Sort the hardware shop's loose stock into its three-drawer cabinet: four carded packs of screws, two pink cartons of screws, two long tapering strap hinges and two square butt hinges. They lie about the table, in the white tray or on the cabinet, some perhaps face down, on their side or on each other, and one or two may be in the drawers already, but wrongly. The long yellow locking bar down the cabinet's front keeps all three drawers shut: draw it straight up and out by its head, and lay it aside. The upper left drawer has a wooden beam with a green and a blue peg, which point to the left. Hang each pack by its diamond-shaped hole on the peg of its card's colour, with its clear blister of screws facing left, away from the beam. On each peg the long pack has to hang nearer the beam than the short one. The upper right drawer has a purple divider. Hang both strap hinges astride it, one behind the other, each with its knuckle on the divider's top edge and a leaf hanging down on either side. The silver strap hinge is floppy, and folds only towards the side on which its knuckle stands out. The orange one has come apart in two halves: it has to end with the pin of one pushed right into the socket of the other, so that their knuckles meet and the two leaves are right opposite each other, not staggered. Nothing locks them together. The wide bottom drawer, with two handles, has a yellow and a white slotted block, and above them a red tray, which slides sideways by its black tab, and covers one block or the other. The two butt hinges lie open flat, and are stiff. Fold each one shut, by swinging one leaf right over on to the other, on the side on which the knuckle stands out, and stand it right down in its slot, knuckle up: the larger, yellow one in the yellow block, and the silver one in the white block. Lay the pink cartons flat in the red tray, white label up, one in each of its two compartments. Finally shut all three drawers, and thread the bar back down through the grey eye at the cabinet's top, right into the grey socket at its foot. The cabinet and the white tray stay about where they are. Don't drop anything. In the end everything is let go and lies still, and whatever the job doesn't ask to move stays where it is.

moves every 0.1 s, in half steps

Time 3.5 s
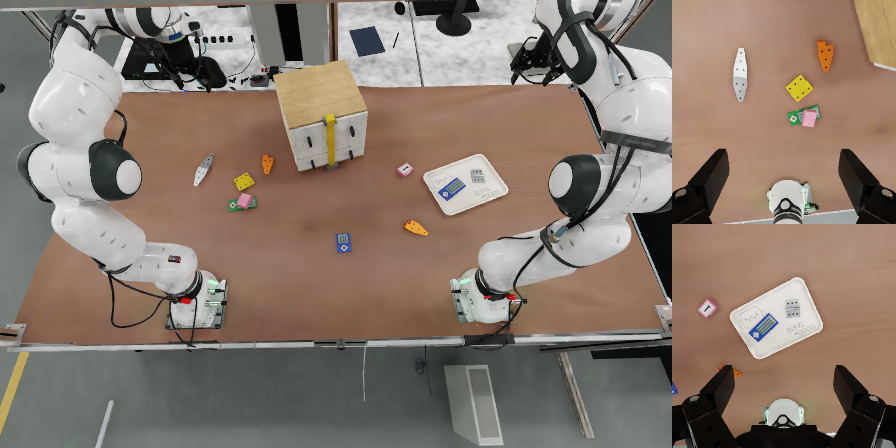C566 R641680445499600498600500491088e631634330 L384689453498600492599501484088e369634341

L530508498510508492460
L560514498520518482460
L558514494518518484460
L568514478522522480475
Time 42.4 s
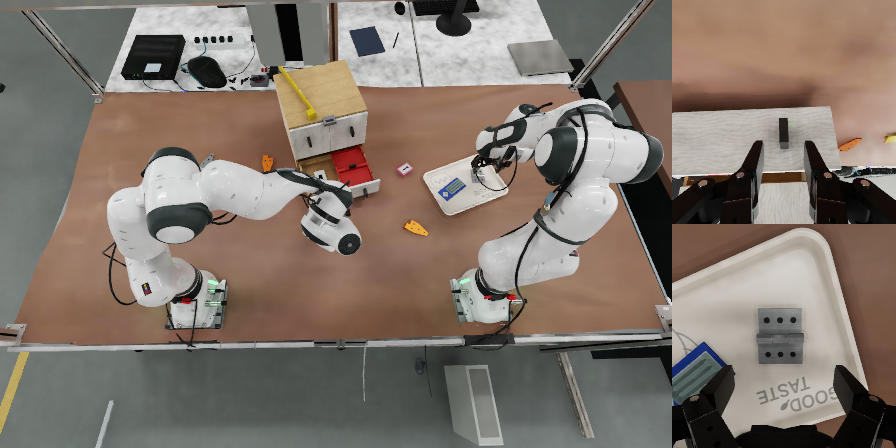C566 R649785436500600500600500502088e633640351 L487774390479571567404497473036e412647335

R500522502
R500520502
R500522504
R500520504
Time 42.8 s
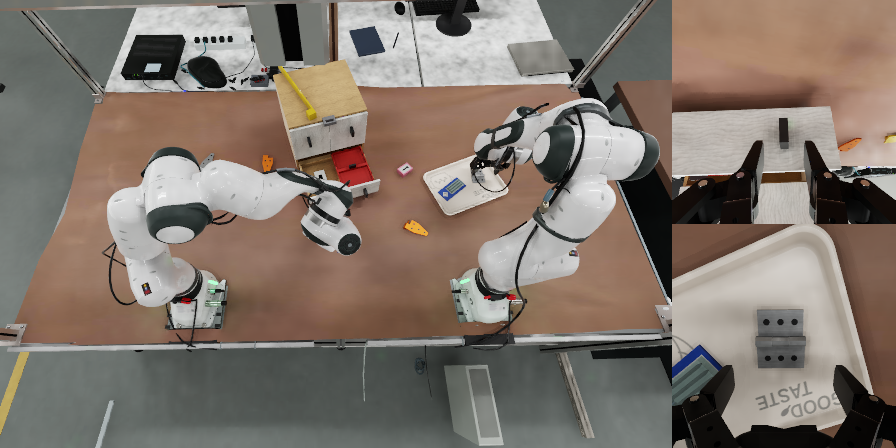C566 R649788436500600500600500501088e633641353 L487774390479571567404497473036e412647335

R500518504
R500520506
R500520506
R500518506
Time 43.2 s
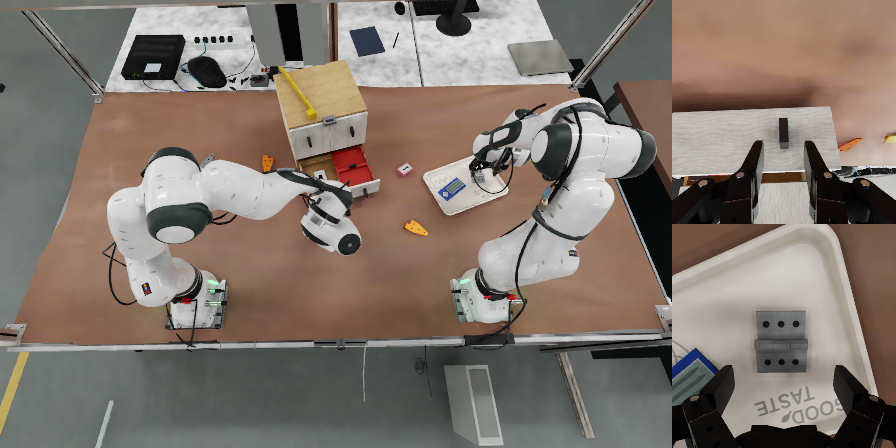C566 R649791436500600500600500501088e633642355 L487774390479571567404497473036e412647335

R500520506
R500520508
R500518508
R500520510
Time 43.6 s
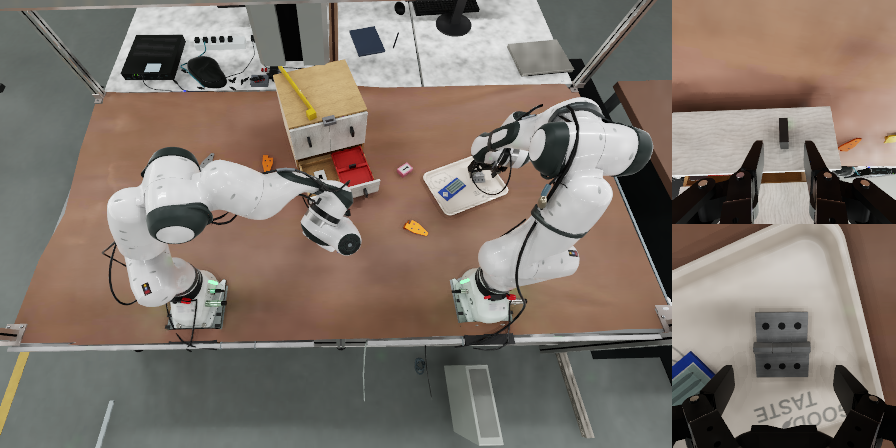C566 R649793436500600500600500501088e633643357 L487774390479571567404497473036e412647335

R500520510
R502520510
R502520512
R502520512
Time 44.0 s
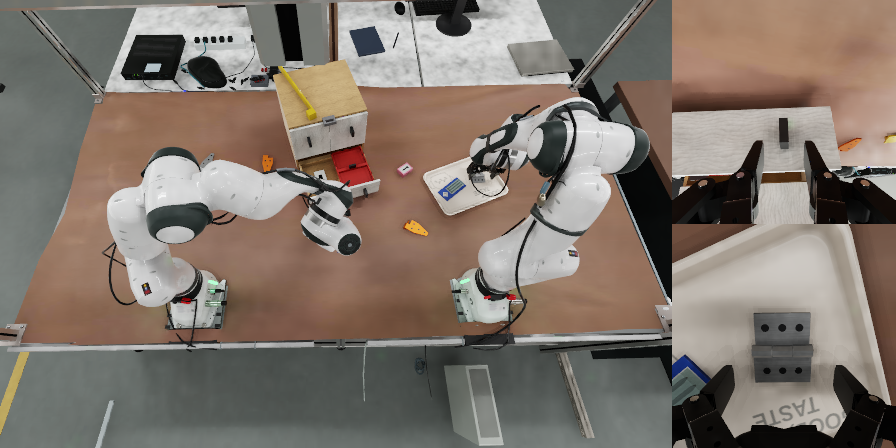C566 R649796436500600500600500501088e633644359 L487774390479571567404497473036e412647335

R500518514
R500520514
R500520514
R502518514
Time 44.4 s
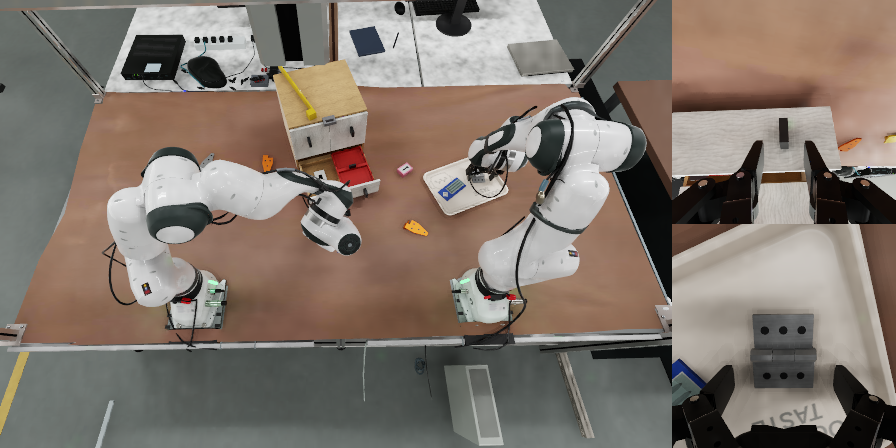C566 R648798436500600500600500501088e633645361 L487774390479571567404497473036e412647335

R502516514
R502514514
R502512514
R502512514
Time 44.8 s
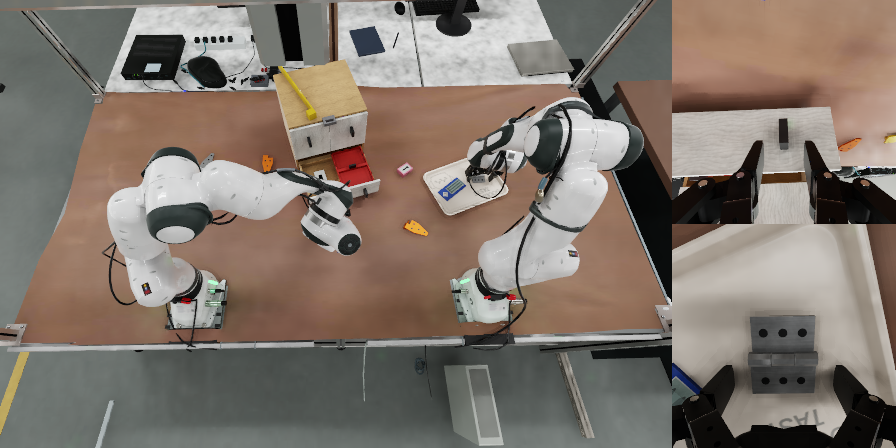C566 R648800436500600500600500501088e633645363 L487774390479571567404496473036e412647335

R502512514
R502514514
R502516514
R502518514
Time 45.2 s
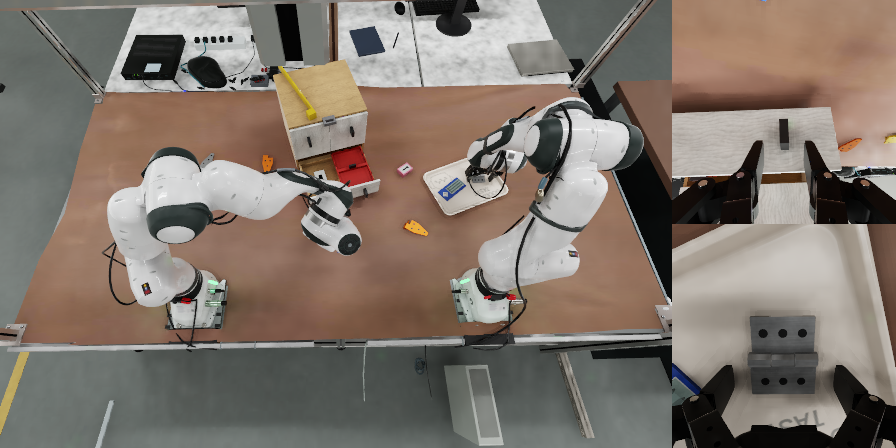C566 R648800436500600500600500502088e633646363 L488774390479571567404496473036e412647335

R502522514
R500500500
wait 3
R500494504 L498474502488500492504
R498488508 L496448504474502484500
R498484510 L492420512464502476500
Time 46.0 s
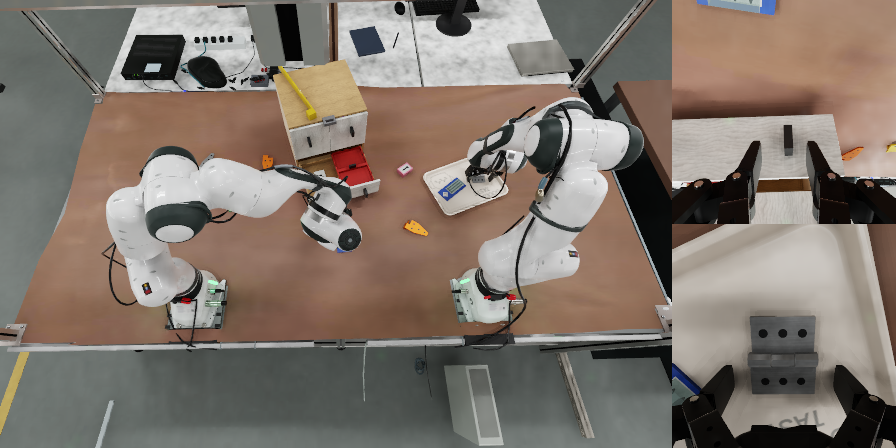C566 R648800436500600500600500502088e633646363 L490774389482577561404498474040e409646335

R496478514498498500500 L480394520460502472500
R496478514 L466382516460504470500
R496480510 L458382508462504470500
R496482506 L456390498462504472500
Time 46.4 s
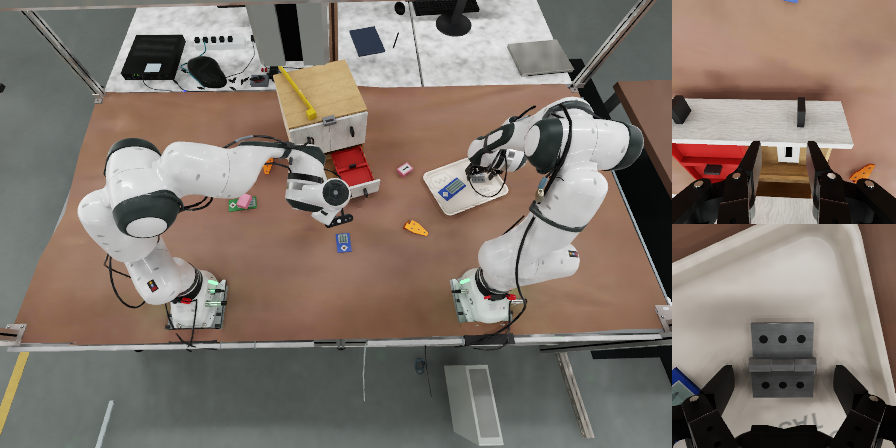C566 R648799437500600501600500502088e633646363 L491759393495591541404506474040e396638334

R496484502 L456398494462504472500
R496484502498498500475 L460404494462504472500
R498488500500498500475 L462408498464504474500
R500492498500500500460 L462408500464502474500
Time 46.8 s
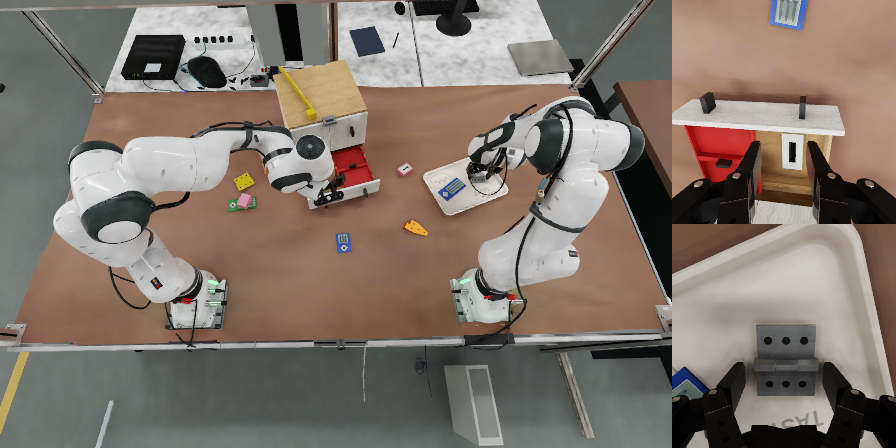C566 R648798438499600500600501502067e633645362 L489745394510598519405515473040e385634329

R502496496500500500460 L462408502464502474500
R502500496500500498460 L462408500462502476500
R502502496500500498460 L464406500460502476500
R498458494500498500460 L470402500458502476500
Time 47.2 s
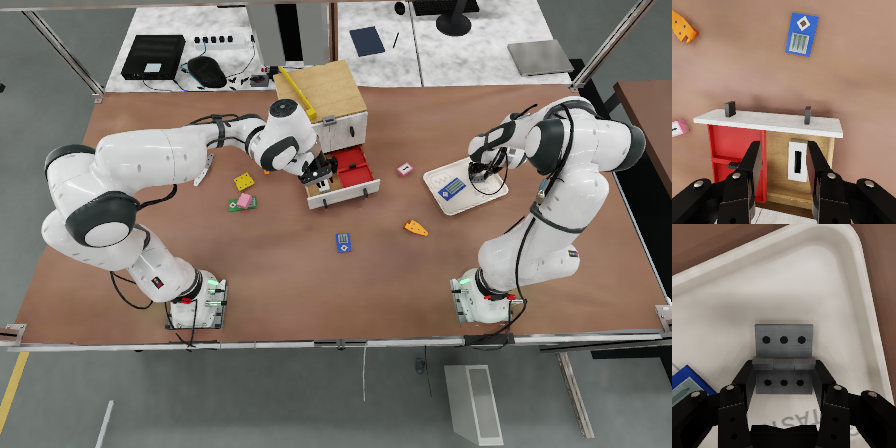C566 R648797438499600500600501503054e633644360 L487732395525597499407524470040e379632326

R492414492502498502460 L472402500458502476500
R466402484504492508490 L476414500462502480500
R442404478508488514490 L480426498466502482500
R426424466508484520490 L484438496470502484500
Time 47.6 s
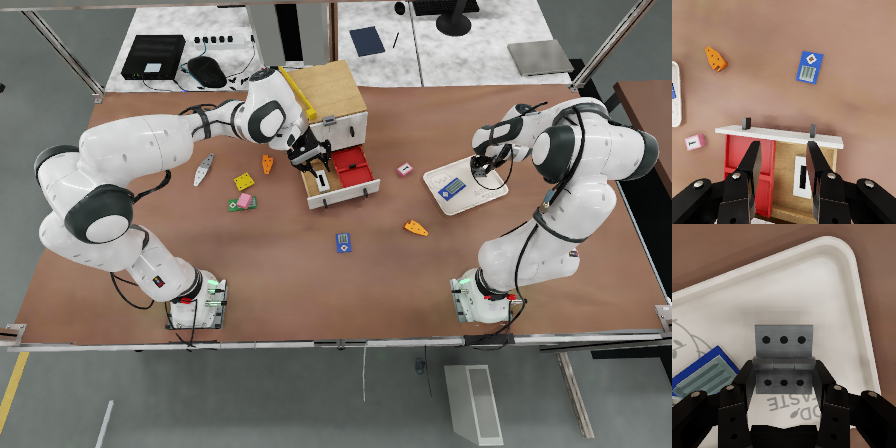C566 R644785437496600501600504507054e632640352 L485720396537591480410529467040e376632327

R410448460508482524490 L490456490474502488500
R404462460508480526490 L494472490476502490500
R402468462510478526490 L500484488478502490500
R424476472508484520490 L500494492482502494500
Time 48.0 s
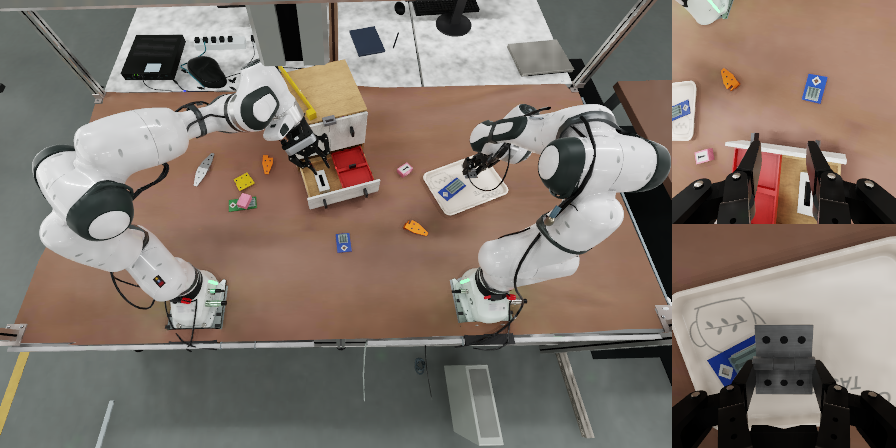C566 R631779432484599502597515519054e631636342 L485714395543585471412532464040e376632328

R426474472510484520490 L508520488486502498500
R422470472510484522490 L518542482490500500500
R412466470510482526490 L528560476492500500500
R428470476508486520490 L526556478
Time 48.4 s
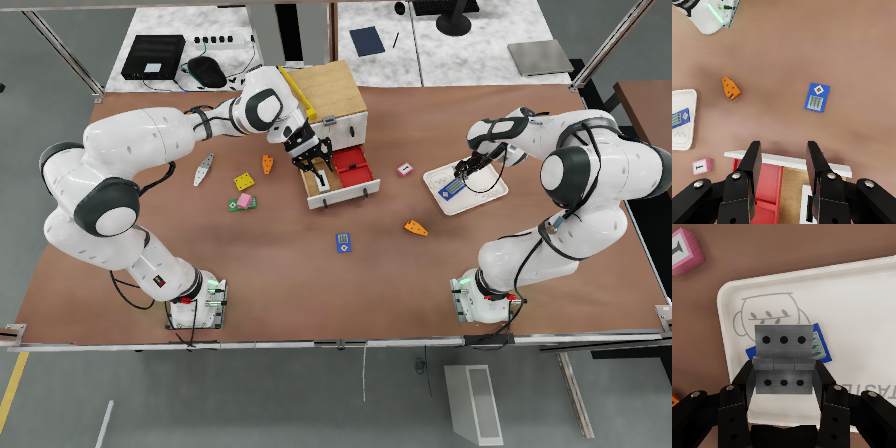C566 R620775428474596503593524529054e629635336 L489718393544583467412532464040e378633330

R426468476510486520490 L516542482
R422466476510484522490 L502524488
R412464472512482526490 L494510492
R428470478510486520490 L490504494
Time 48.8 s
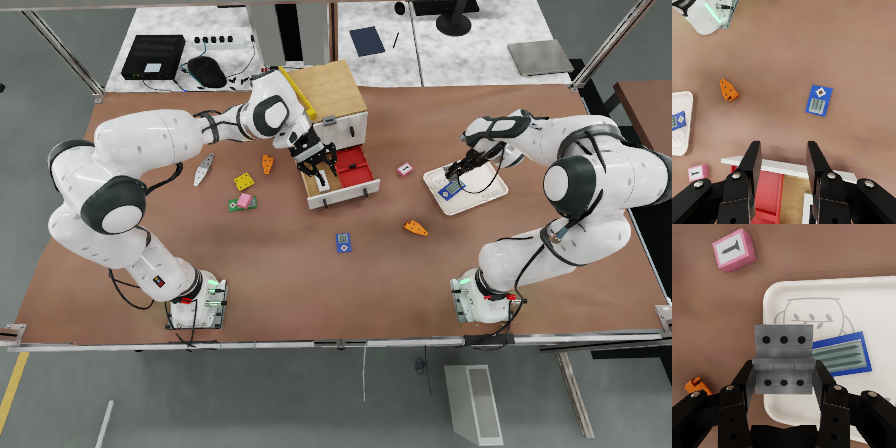C566 R609771424464593503586532538054e629634331 L491722392544583466412531464040e380633331

R426470478510486520490 L490504494
R422468476510486522490 L490504494
R412464474510484524490 L490504494
R430470480510488520490 L492502496
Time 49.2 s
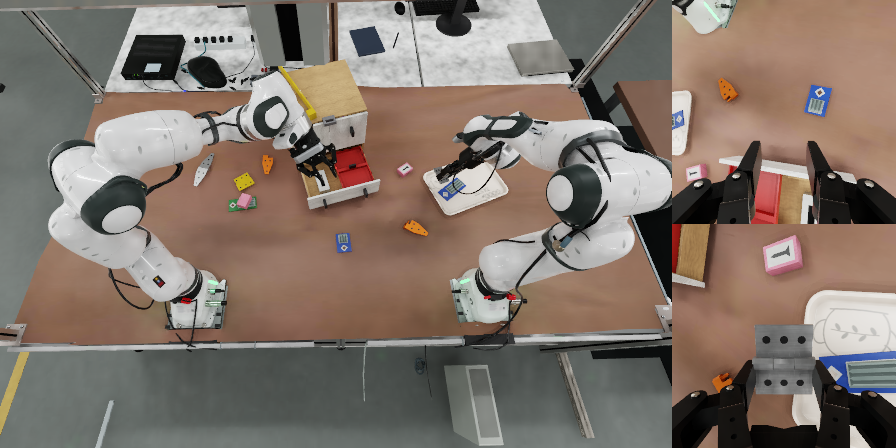C566 R598767420454589502579539547054e629634327 L491723391544583466412531463040e380633331

R428468478510486520490 L492498496
R424468476510486522490 L494494496
R414464474510484526490 L496494498
R430472480510488520490 L496494498
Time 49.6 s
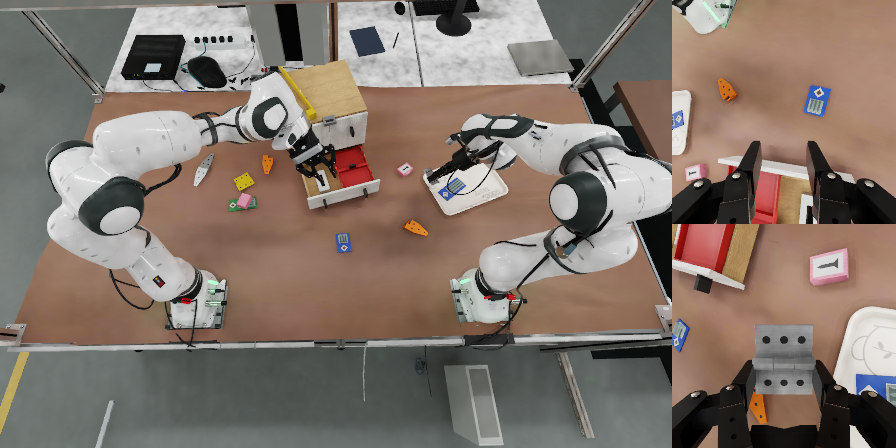C566 R587763416445584500569545556054e629633324 L490723391544583466412531463040e380633331

R428470480510488520490
R424468480510486522490
R414464476510484526490
R432470482510488520490
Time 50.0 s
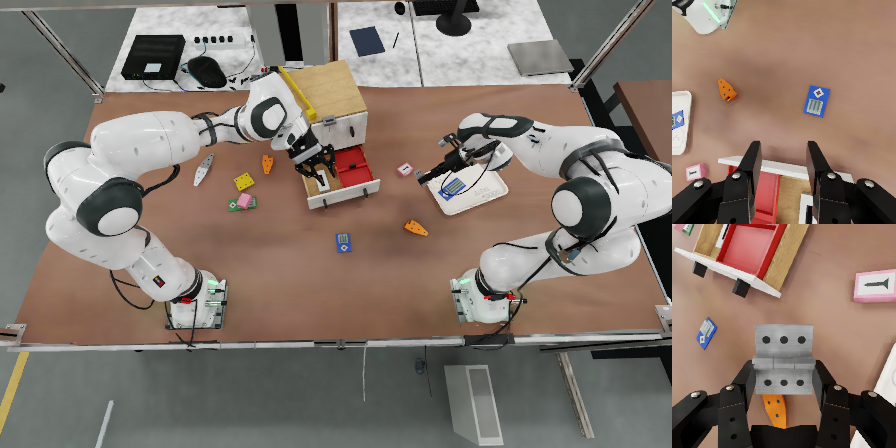C566 R576759412437578497559550564054e629633322 L490722391544583466412531463040e379633330

R430470484510488520490
R424468482510488522490
R414464478510486526490
R430470486508490520490
